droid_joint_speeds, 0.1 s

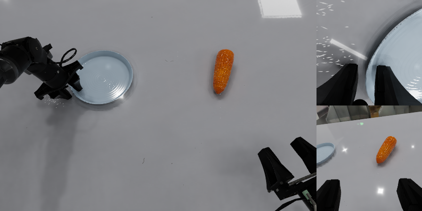R joints 17 42 -7 -3 -18 22, 230 -235 187, 92 36 -17, 31 -91 -28, 71. L joints 1 130 -101 -13 57 -31, 475 265 20, 9 -20 -97, 56 -80 22, 20. Camera 82 19 694, 45 -1 -89, -2 -100 0

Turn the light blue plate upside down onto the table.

[0.00, 0.00, 0.00, 0.00, 0.00, 0.00, 0.09, 0.02, -0.02, 0.00, 0.01, 0.03, -0.01, 0.75]
